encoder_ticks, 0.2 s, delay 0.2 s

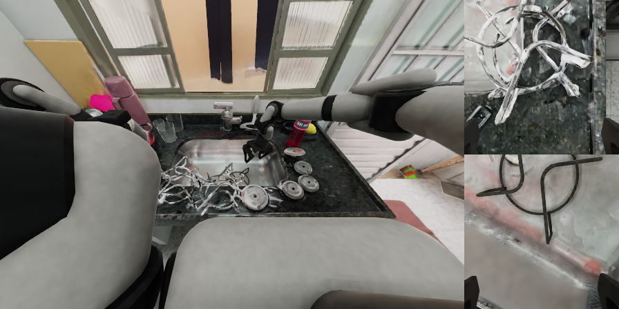R joints -76 22 -84 -71 111 60 11, 474 -47 37, -6 21 -98, 48 -85 -21, 81. L joints -39 129 -42 -124 40 -22 -72, 321 354 217, -1 -43 -90, -100 1 0, 80. Torso joints 699. Base. Camera 64 58 488, 69 -1 -72, 0 -100 1
1187,2294,1094,1237,3316,2726,2178,81,1600,3517,1575,640,2504,1794,1230,80,699,0,0,2048

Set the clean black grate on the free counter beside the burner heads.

1224,2206,1072,1333,3287,2687,2149,81,1600,3517,1575,640,2504,1794,1230,80,699,0,0,2048
